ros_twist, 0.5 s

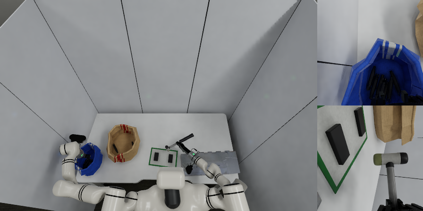R 423 -75 103, 73 59 -35, 22 29 93, 13. L 312 568 182, 17 11 -98, -10 -99 -13, 35. Camera -104 41 1459, 54 1 -84, -2 -100 -3

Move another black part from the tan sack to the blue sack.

right_twist: {linear: {x: 0.000, y: 0.000, z: 0.000}, angular: {x: 0.00, y: 0.00, z: 0.00}}
right_gripper: {position: 0.000}
left_twist: {linear: {x: 0.088, y: -0.207, z: 0.030}, angular: {x: 0.02, y: -0.09, z: 0.46}}
left_gripper: {position: 0.045}
